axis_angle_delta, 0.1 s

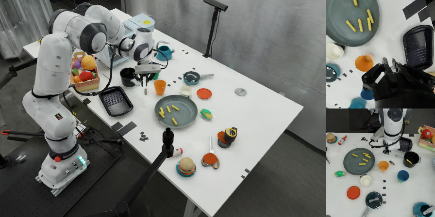R 579 10 114, -8 1 -100, -71 70 6, 22. Camera -273 -717 1110, 56 39 -74, 57 -82 0

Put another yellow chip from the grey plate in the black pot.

position: -1.5 -3.3 0.3; rotation: 0.44 -0.23 0.87 4.5; gripper: 2.2
